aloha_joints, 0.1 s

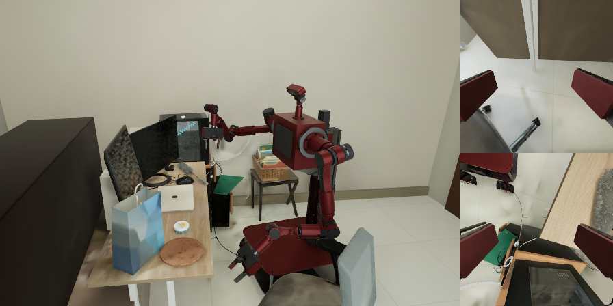R joints 157 -43 -103 -94 71 139 -74, 453 -507 133, 13 11 -99, 97 18 14, 92. L joints -79 -88 105 -102 17 46 -21, 563 420 -223, 74 1 -67, 0 -100 -1, 92. Torso joints 463. Base. Camera 926 1581 866, -27 -90 -34, -96 28 0
[-1.382, -1.541, 1.833, -1.784, 0.304, 0.801, -0.372, 1.00, 2.749, -0.752, -1.802, -1.639, 1.248, 2.428, -1.297, 1.00, 0.463, 0.000, 0.000, 0.000]

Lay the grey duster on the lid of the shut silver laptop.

[-1.382, -1.541, 1.833, -1.784, 0.304, 0.801, -0.372, 1.00, 2.749, -0.752, -1.802, -1.640, 1.248, 2.428, -1.297, 1.00, 0.463, 0.009, 0.003, 0.012]
